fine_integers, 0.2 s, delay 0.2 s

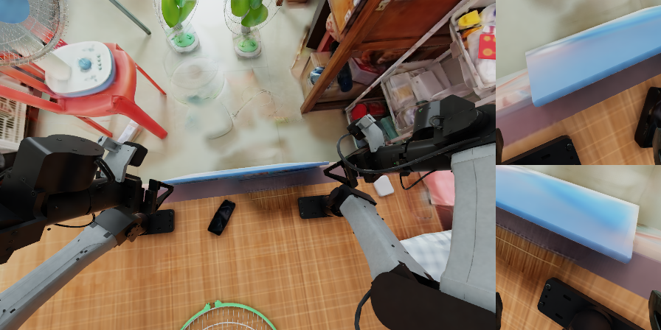R 110 -279 500, 12 42 -90, 37 -86 -35, 98. L 98 201 502, 22 -32 -92, -32 -92 24, 98. Camera 42 -13 920, 20 -6 -98, -9 -100 4
10966,-27921,50047,-26783,-4790,-2743,9820,9816,20090,50235,27933,-4137,3848,9820

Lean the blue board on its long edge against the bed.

10453,-28854,49646,-27349,-4917,-2234,9820,8553,21106,49552,28407,-4129,3037,9820
